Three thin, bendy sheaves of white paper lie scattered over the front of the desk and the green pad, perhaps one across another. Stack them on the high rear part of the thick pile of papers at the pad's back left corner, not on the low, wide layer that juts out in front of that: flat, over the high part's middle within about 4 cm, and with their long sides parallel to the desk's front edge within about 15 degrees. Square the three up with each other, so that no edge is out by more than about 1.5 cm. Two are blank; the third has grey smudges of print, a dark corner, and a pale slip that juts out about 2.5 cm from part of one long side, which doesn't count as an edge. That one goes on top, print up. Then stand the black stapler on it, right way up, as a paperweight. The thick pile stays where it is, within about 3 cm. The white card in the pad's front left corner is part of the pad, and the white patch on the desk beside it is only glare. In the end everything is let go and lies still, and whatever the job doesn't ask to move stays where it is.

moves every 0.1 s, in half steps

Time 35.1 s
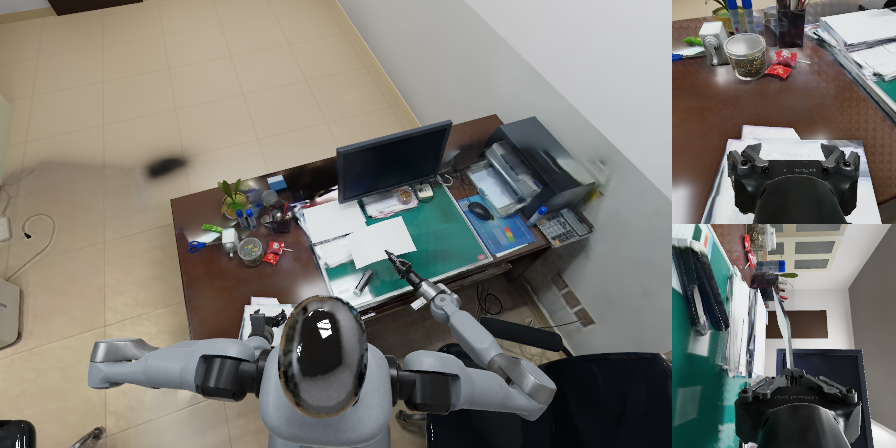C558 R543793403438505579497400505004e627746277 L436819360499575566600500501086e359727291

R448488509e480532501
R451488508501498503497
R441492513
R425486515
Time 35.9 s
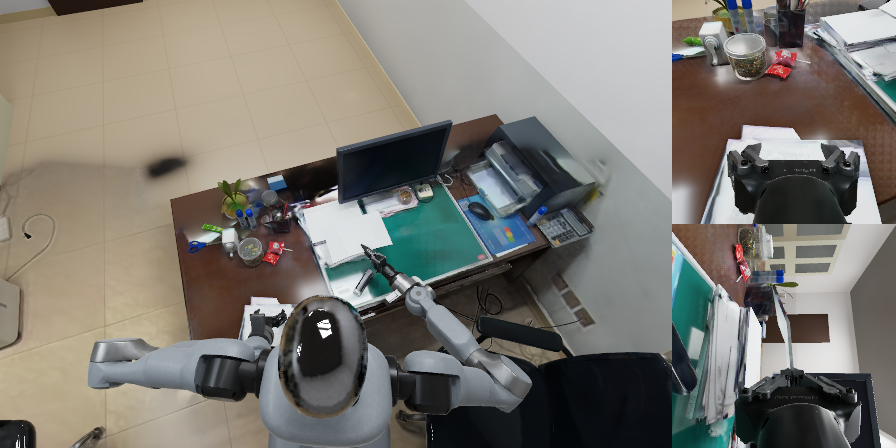C558 R522792408438506578497400505004e619758281 L436819360499575566600500501086e359727291

R437506530
R448520542498498499497
R468524537
R478528540498500499497e461532527 L497514519491500499500
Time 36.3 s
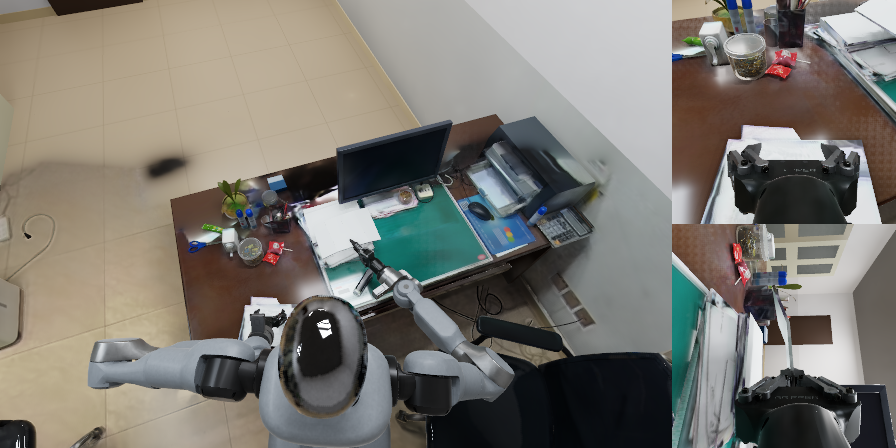C558 R511795415437508577497400507004e611765289 L436820360500577564600499501086e359727291

R481542550496500499497e455534532 L496526538481500499500
R486540550 L491520554486500500500
R486534553497500498497 L493522553486500500500
R479536556 L492530552483498501500e514534512
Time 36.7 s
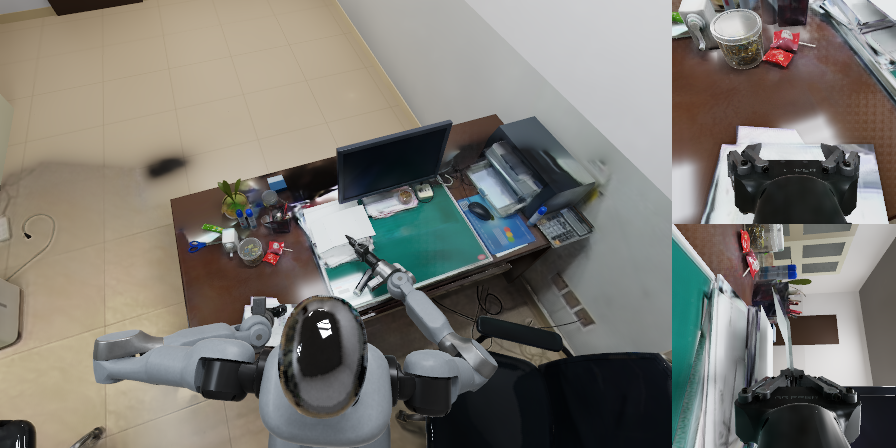C558 R507803425437510577496401510004e602771297 L435827367500585552600499501086e360729294

R484526549 L496520550487498501500e513534509
R483524551497500498497 L493528536490498501500
R479522560494500498497 L494536527493498500500
R483508547 L493528517
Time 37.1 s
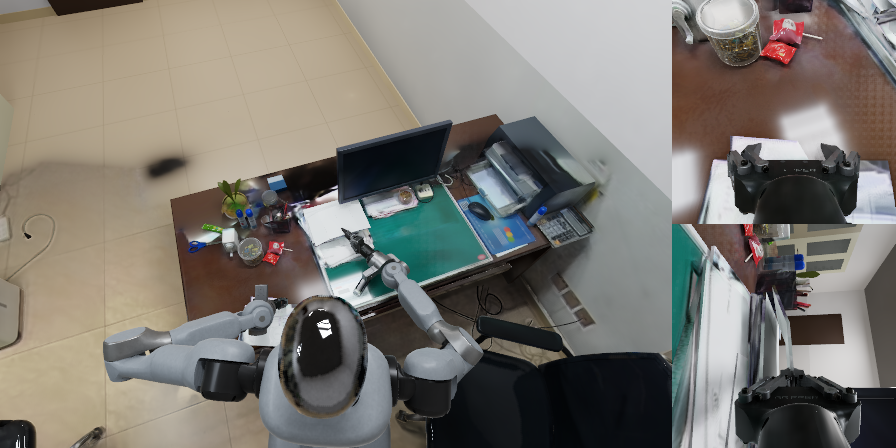C558 R504807435437512576495401512004e596773305 L435832373500589546600500502086e362735296

R489514534492500497497 L498516506
R489526534486500493497 L500512500
R489508524492500497497 L501508488
R494498508 L500506478
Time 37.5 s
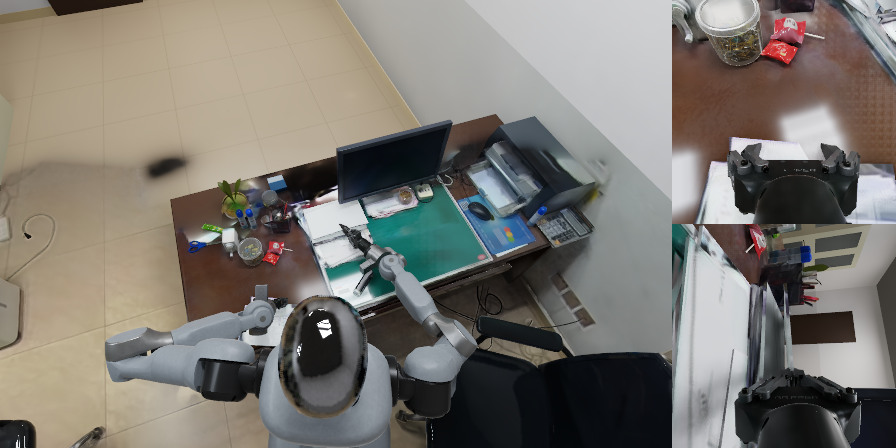C558 R502809441437519576493402518004e592772311 L434834374499588547600499503086e363736296

R498504499484500494519 L495506461498492499500
R499504497471500490519 L488506449497482501500
R501494498472498488514 L488508442497478501500
R503504495472498488500 L494506443497478498500
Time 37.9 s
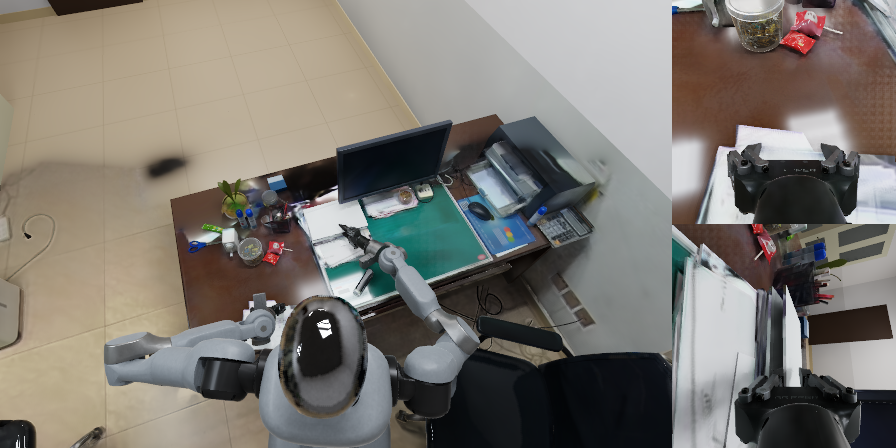C558 R502812440439539569486409538021e594770312 L431834365493588547599500516086e362736293

R512506472484500494500e512500486 L500498464498488499500
R518498455e522506457 L502490487e502506487
R522496442 L506470487513500502500e497500479
R517480449 L507454483524500504500
